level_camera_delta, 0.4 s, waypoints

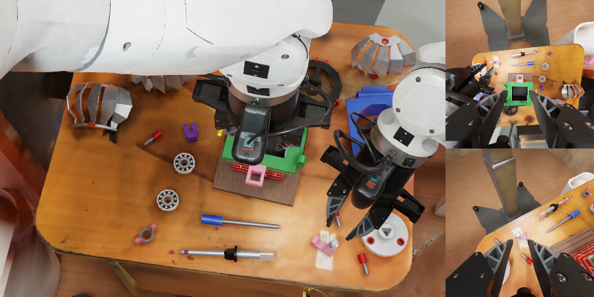R 173 853 245, -31 86 -42, -80 0 60, 30. L 46 681 303, 1 100 0, -97 1 23, 41. Camera 924, 0 92 39, 100 0 0

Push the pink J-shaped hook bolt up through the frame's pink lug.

R488537481502494500501 L500500500500500500501
